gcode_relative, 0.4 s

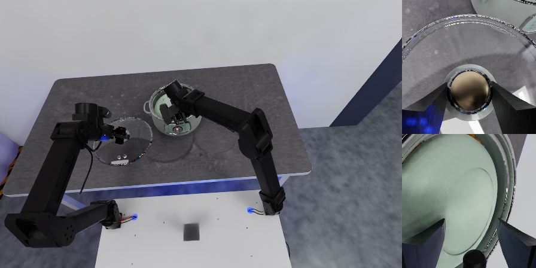R 438 44 164, 67 27 -69, 64 27 72, 53. L 278 260 192, 52 -21 -83, -35 -94 2, 46. Camera -199 -40 860, 55 -2 -83, -7 -100 -3

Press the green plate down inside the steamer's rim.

T1 G91 G1 X0.0 Y0.0 Z0.0 A0.2 B-0.1 C0.0 S54.6
T2 G91 G1 X5.2 Y3.3 Z13.3 A0.3 B-0.1 C-0.4 S0.4
